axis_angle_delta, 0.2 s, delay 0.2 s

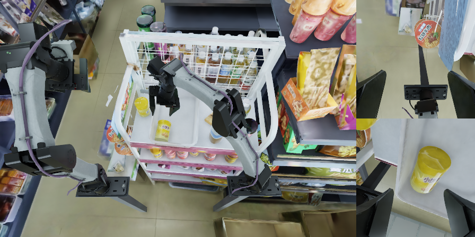R 293 70 130, 0 29 -96, 10 -95 -28, 72. L 274 352 331, 48 0 -88, -2 -100 -1, 87. Camera -158 -13 898, 48 1 -88, 0 -100 -2

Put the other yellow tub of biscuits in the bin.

right position: 3.2 2.8 1.2; rotation: 0.04 -0.67 0.74 30.7; gripper: 7.2
left position: 0.0 0.0 0.0
